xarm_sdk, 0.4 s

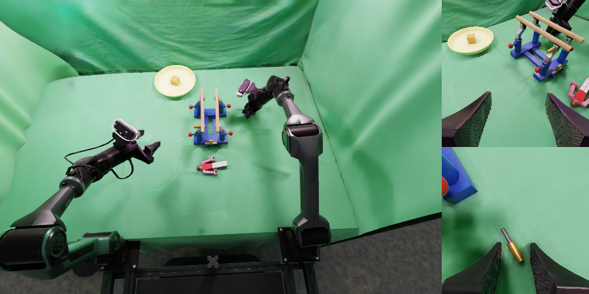R 539 -180 13, 22 36 -90, 86 -52 0, 35. L 319 184 155, 67 -55 -50, -62 -78 1, 70. Camera -89 -36 883, 45 -2 -89, -3 -100 1
right.set_servo_cartesian([539.5, -180.1, 13.1, 179.8, -25.2, 58.9])
right.set_gripper_position(294)
left.set_servo_cartesian([319.4, 183.9, 155.1, 178.3, -60.1, -37.1])
left.set_gripper_position(594)

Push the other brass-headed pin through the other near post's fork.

right.set_servo_cartesian([538.9, -180.6, 12.1, 179.9, -24.7, 58.8])
right.set_gripper_position(0)
left.set_servo_cartesian([319.6, 183.7, 155.0, 178.5, -60.0, -37.3])
left.set_gripper_position(595)
